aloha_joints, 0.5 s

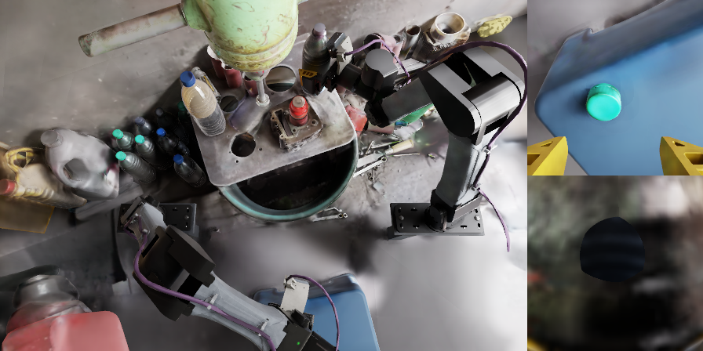R joints 29 116 43 69 -23 -3, 395 -65 128, 61 79 -7, 79 -61 2, 92. L joints -124 134 95 -51 1 -112, -245 6 -30, -1 1 -100, -21 -98 -1, 56. Camera -126 -9 812, 29 10 -95, 2 -100 -9
[-2.168, 2.336, 1.654, -0.892, 0.016, -1.958, 0.60, 0.510, 2.024, 0.744, 1.198, -0.398, -0.049, 0.99]

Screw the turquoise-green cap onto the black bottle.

[-2.170, 2.338, 1.656, -0.912, 0.016, -1.960, 0.60, 0.511, 2.026, 0.744, 1.194, -0.396, -0.040, 0.99]
